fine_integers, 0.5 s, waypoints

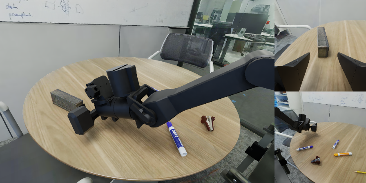R 636 320 49, 82 41 -39, 45 -89 0, 61. Camera 264 400 329, 70 -51 -51, -54 -84 10
63567,31951,4929,-23621,-5636,-15600,6148

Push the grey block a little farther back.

62564,31448,7621,-23901,-5702,-15260,8600
